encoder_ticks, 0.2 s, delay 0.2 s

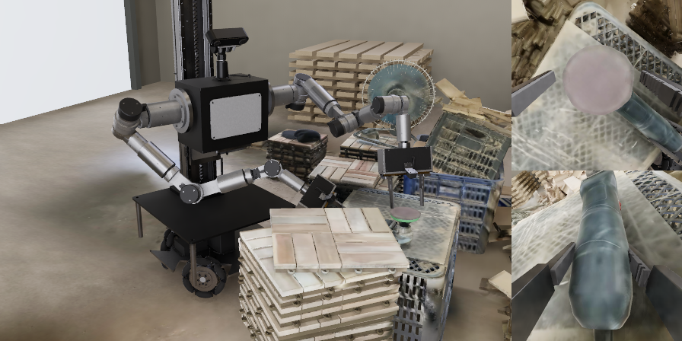R joints 138 -115 -136 -59 -1 52 47, 570 182 416, 70 50 -50, 37 -86 -35, 50. L joints -159 -98 113 -46 -21 95 2, 740 252 520, 28 -13 -95, -45 -89 -1, 91. Torso joints 124. Base. Camera 1622 -979 1153, -76 56 -34, 59 81 0
3615,737,503,1372,2040,2637,2584,50,235,930,3336,1525,1813,3130,2073,91,124,0,0,2048

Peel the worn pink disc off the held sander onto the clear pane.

3615,737,503,1372,2040,2637,2584,9,259,930,3338,1504,1818,3128,2071,92,124,0,0,2048
